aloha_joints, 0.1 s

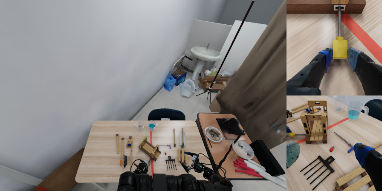R joints -1 75 -53 72 33 28 61, 234 -237 186, 61 77 -21, 78 -62 0, 79. L joints 18 -24 30 84 -6 -5 5, 208 51 23, 62 -46 -63, -60 -80 -1, 22. Camera -109 75 1221, 70 2 -71, 3 -100 1
[0.310, -0.413, 0.532, 1.470, -0.103, -0.080, 0.093, 0.23, -0.022, 1.317, -0.927, 1.260, 0.577, 0.495, 1.069, 0.85]

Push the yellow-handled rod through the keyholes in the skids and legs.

[0.291, -0.393, 0.537, 1.463, -0.100, -0.077, 0.115, 0.00, -0.022, 1.317, -0.927, 1.260, 0.577, 0.495, 1.069, 0.86]
